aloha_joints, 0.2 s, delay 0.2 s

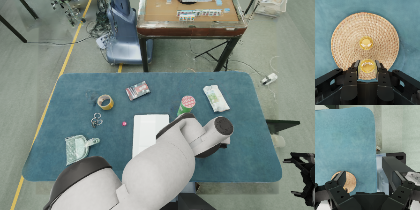R joints -16 -44 -23 -153 -17 110 19, 245 -471 316, 0 0 -100, -100 1 0, 85. L joints -44 34 -8 -108 6 142 -6, 396 -245 53, 0 -1 -100, -100 7 0, 27. Camera 255 -27 860, 40 4 -91, 4 -100 -2
[-0.765, 0.600, -0.135, -1.890, 0.111, 2.486, -0.109, 0.32, -0.272, -0.777, -0.404, -2.666, -0.300, 1.916, 0.335, 1.00]

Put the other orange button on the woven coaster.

[-0.783, 0.671, -0.123, -1.837, 0.125, 2.502, -0.127, 0.00, -0.272, -0.777, -0.404, -2.666, -0.300, 1.916, 0.335, 1.00]
